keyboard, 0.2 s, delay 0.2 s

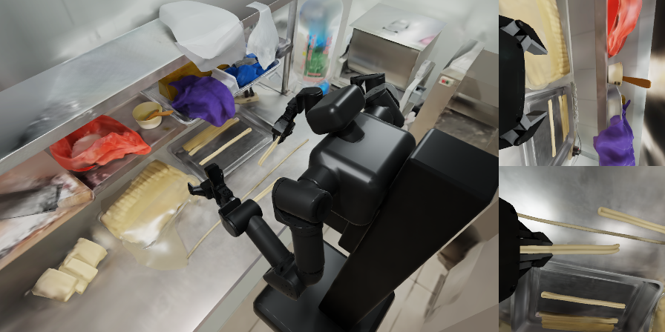R 132 1080 1042, -27 96 0, -82 -23 52, 16. L -200 984 753, -60 27 75, 78 0 62, 107. Camera 1171, 0 78 63, 100 0 0

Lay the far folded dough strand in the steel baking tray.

R> a29 s3 i1 e2 j2 x6
